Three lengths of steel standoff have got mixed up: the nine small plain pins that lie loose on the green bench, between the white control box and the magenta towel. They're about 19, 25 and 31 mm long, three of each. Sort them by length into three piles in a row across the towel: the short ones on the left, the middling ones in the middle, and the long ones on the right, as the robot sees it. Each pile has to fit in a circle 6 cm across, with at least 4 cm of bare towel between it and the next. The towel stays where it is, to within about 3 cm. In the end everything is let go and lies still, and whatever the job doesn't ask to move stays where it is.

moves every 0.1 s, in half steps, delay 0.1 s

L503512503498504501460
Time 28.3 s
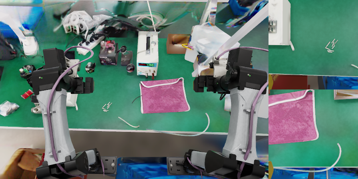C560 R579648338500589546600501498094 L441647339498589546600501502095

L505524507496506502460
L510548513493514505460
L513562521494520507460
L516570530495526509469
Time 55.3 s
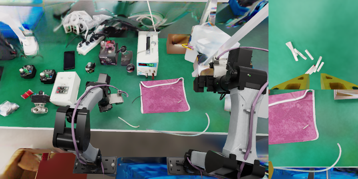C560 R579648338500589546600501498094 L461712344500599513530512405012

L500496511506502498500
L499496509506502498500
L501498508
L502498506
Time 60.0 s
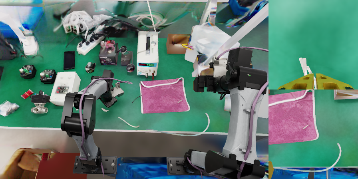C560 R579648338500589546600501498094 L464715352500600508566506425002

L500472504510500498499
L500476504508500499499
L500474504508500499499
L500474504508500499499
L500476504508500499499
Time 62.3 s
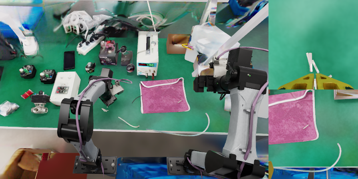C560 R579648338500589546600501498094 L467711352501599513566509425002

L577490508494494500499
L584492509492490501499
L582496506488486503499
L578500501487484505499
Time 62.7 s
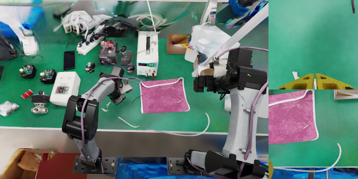C560 R579648338500589546600501498094 L480709354503599512565507425002

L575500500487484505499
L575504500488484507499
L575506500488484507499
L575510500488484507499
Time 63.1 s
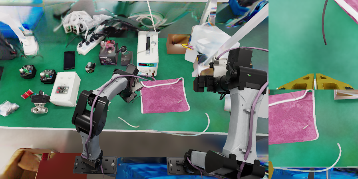C560 R579648338500589546600501498094 L496709355503600508569504427002

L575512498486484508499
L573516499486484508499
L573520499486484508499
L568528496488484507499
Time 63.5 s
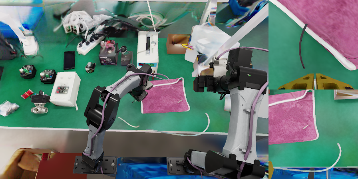C560 R579648338500589546600501498094 L509710356502600505571502430002

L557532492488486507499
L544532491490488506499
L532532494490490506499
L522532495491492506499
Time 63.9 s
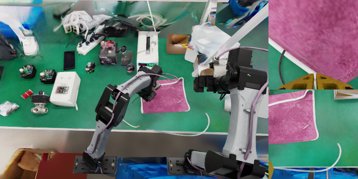C560 R579648338500589546600501498094 L518713356501600503574501433002

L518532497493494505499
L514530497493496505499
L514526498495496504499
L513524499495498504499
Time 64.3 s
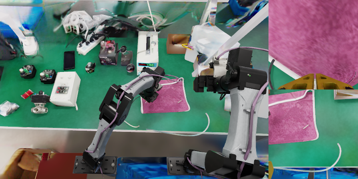C560 R579648338500589546600501498094 L520717356500600501575500434002

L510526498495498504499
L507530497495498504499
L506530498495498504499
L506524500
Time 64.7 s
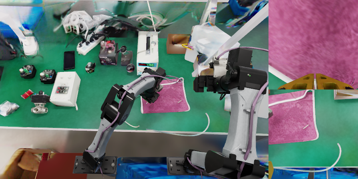C560 R579648338500589546600501498094 L521718356500600500576500435002

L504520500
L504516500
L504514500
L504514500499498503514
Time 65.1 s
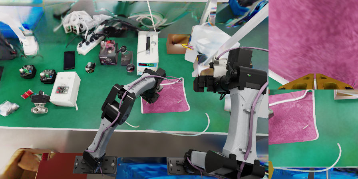C560 R579648338500589546600501498094 L521719356500600500576500435002

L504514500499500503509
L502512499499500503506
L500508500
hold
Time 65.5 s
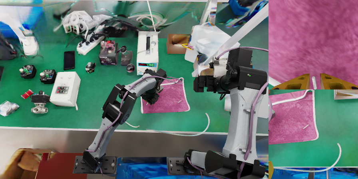C560 R579648338500589546600501498094 L522721355499600499576500435011

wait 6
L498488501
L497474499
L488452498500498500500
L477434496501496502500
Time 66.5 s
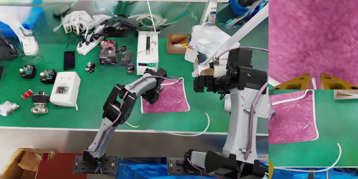C560 R579648338500589546600501498094 L522719356499600499576500435011

L456424492503494501504
L441412492506492498500
L421412496509488496500
L407426494510488498500
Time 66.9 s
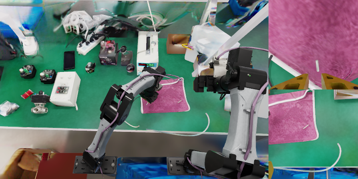C560 R579648338500589546600501498094 L515710355500600501579500439014

L404452492509490501500
L406470491509492501500
L409480494510492498500
L411482499514492497500
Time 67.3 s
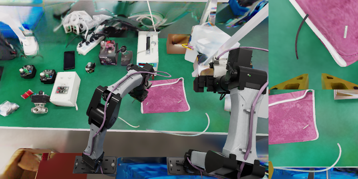C560 R579648338500589546600501498094 L502708352498600500583502444014

L413482503516494496500
L415486504517494495500
L417490503517496495500
L415494504516496496500
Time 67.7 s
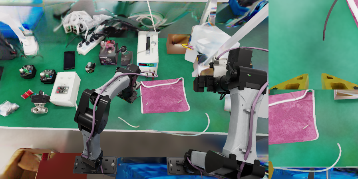C560 R579648338500589546600501498094 L488708351499600503587502450014

L415496504516496498500
L417498503516496498500
L423500501516496498500
L434498503516498498500
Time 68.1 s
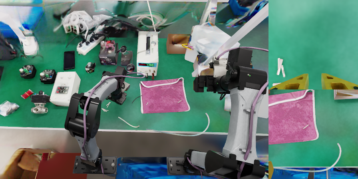C560 R579648338500589546600501498094 L474710350500600507590503456014

L444494505514500498500
L466490507512504497500
L472490505510506498500
L475490502510506498500
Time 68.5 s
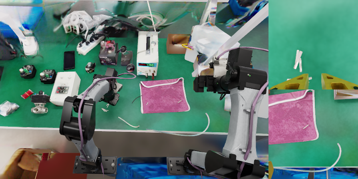C560 R579648338500589546600501498094 L467711351500600510591504458014

L471492497508504499500
L473490498508504499500
L478490498508504499500
L480490499508504499500
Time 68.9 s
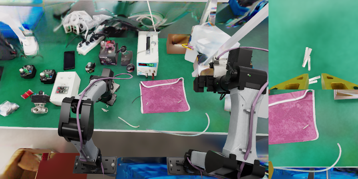C560 R579648338500589546600501498094 L463712351499599510591505458014

L480490497507504497500
L480490497507502497500
L486488497507502497500
L495488498507504497500
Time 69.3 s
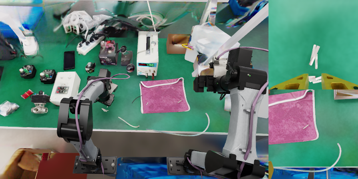C560 R579648338500589546600501498094 L460713351499599510591505459014

L499486498507504497500
L499488498507504497500
L498488496506504498500
L498488496506504498500
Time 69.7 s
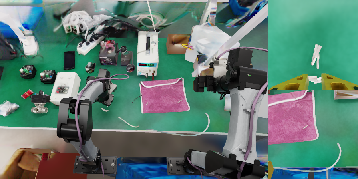C560 R579648338500589546600501498094 L460713351499599511591505458014

L499488498506502498500
L500492500
hold
hold
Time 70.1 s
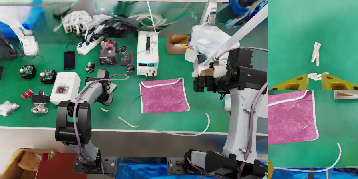C560 R579648338500589546600501498094 L460711351500599514590506457014

hold
L497510503496512502500
L496516506493524503500
L495524509491532504500
L497530510489538505500
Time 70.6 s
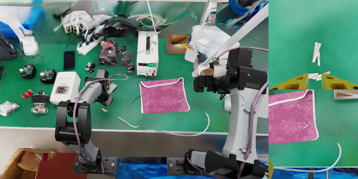C560 R579648338500589546600501498094 L459713351501599512586505449014

L498530512487540505500
L500526511489542505500
L501524508487542505500
L500526500485542506500
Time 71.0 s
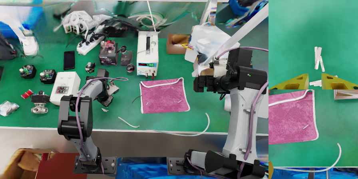C560 R579648338500589546600501498094 L459716352501600508576505435014

L498528496484530504500
L499528492484518504500
L498526490486510503500
L499526492486506503500
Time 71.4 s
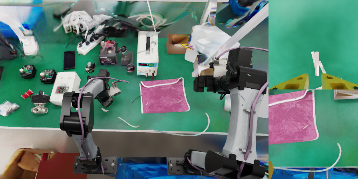C560 R579648338500589546600501498094 L459719352500600504567503426014

L500520494490504502500
L498516496490502502500
L499510498493500503500
L499508498493500503500
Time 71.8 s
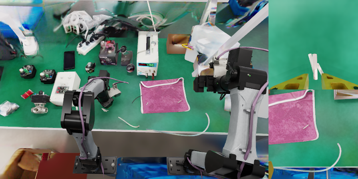C560 R579648338500589546600501498094 L459721351500600502566502425014

L499508498494500502500
L499508498494500502500
L498508496494500502486
L499504498496500502486
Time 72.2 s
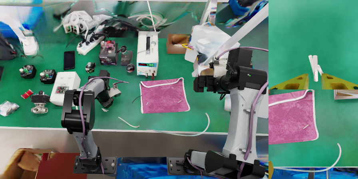C560 R579648338500589546600501498094 L459721351500600500566500425004

hold
hold
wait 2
L500494500
L500486504504500500498
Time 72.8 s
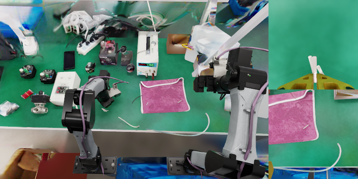C560 R579648338500589546600501498094 L459721351499600500566500425003

L502468510511500500498
L502452516518500497498
L504434520524500497498
L503422523529498497498
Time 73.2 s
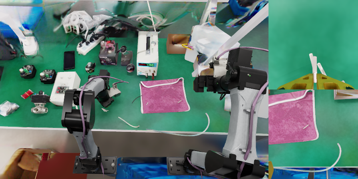C560 R579648338500589546600501498094 L459719352499600503566503425003

L503438518523500497498
L502460510514500498498
L502478506508500499498
L502482506507500497498
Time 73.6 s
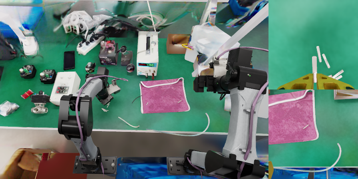C560 R579648338500589546600501498094 L459713353499600509566507425003

L501482508507500497498
L503482507507500497498
L505482507507500497498
L505484507507500497498
L502490506
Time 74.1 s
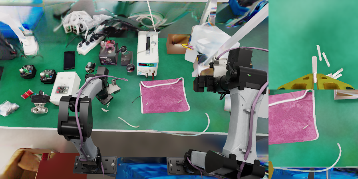C560 R579648338500589546600501498094 L459711354500599511566509425003

L503498503
L503502501
L503504501
L501504502
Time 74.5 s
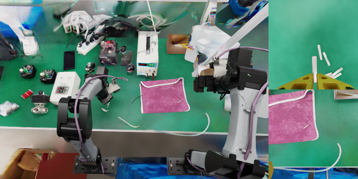C560 R579648338500589546600501498094 L459710354500599512566509426003

hold
hold
L499504498
L499504498
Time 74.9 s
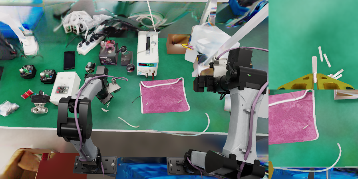C560 R579648338500589546600501498094 L459710354501599513566509426003

L500504496
L500504496
L516502496
L533502495
L557500496499500498498
L574498496500500496498
L582496499
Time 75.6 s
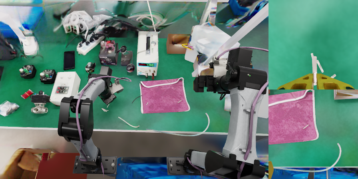C560 R579648338500589546600501498094 L467710353502599513564509424003

L585494502501496493498
L587492508503496492498
L587496508501494493498
L587500508501494493498
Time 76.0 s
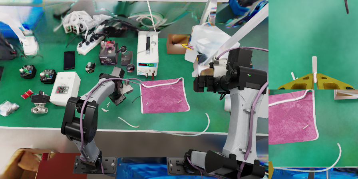C560 R579648338500589546600501498094 L482708353506599515562508422003

L587502508500494494498
L587502508501494493498
L588502510501494493498
L587502508501494493498
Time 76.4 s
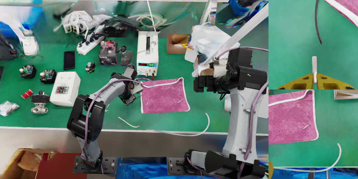C560 R579648338500589546600501498094 L494708352509598516561507421003

L590504509501496491498
L591504511501496491498
L591504511501496493498
L593506510501496493498
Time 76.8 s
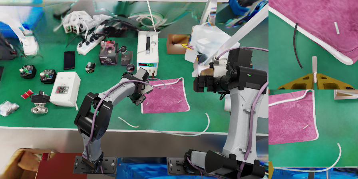C560 R579648338500589546600501498094 L508708353513598516561505421003

L592506508501496493498
L591508506501496493498
L589510507501496493498
L589512507501496493498
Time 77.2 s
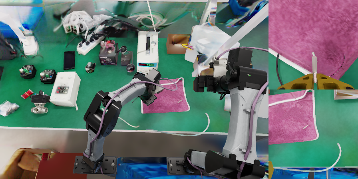C560 R579648338500589546600501498094 L523708352517597517559504420003

L592514508501496493498
L592514508501496493498
L594516507501496493498
L591518506502496495498
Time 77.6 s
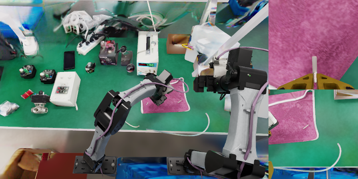C560 R579648338500589546600501498094 L537708353521596518559503419003

L590520504502498495498
L585526502500498496498
L583530503501498497498
L576534502499496498498
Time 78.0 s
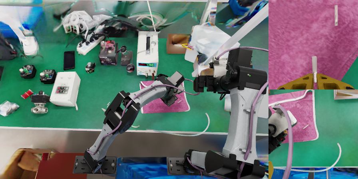C560 R579648338500589546600501498094 L552710353526595520557501418003

L567538501
L551536499498496501498
L537538500
L527536502
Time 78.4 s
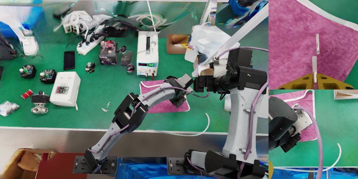C560 R579648338500589546600501498094 L562713353529594520557500418003

L523534504
L520534503
L515532500
L513534501
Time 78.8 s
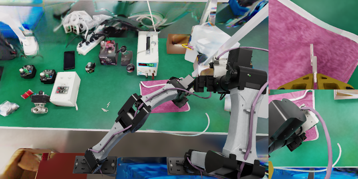C560 R579648338500589546600501498094 L566715353529594519557499418003

L512534502
L509536501
L507536501
L505530502
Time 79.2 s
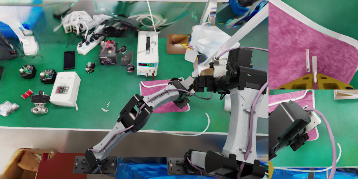C560 R579648338500589546600501498094 L567717353529594519557499418003

L505524502
L506520504
L506520504
L504520505
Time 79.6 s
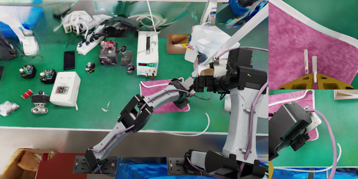C560 R579648338500589546600501498094 L567718353529594519557499418003

L503522503
L501520502502498504514
L500512500503498501508
L499502503503498501505
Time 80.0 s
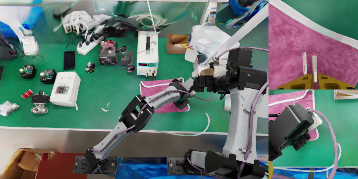C560 R579648338500589546600501498094 L568721352527595519558500418013

hold
hold
hold
hold
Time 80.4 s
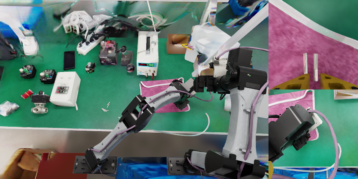C560 R579648338500589546600501498094 L568721353526594520558501419011

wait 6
L496486500
L494474500
L480452499
L469432498498498501500
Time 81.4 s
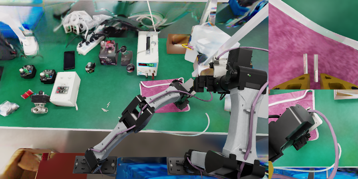C560 R579648338500589546600501498094 L568721353527594520558501419011

L446420496498496501504
L432408502500492500500
L420414504500490500500
L419424507500488500500
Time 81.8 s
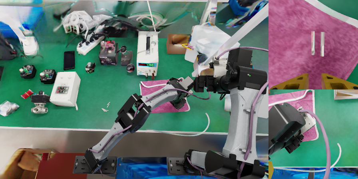C560 R579648338500589546600501498094 L559713352523595519561501421014

L415444504498488501500
L412456501499486503500
L412462501498486501500
L416462506500486500500
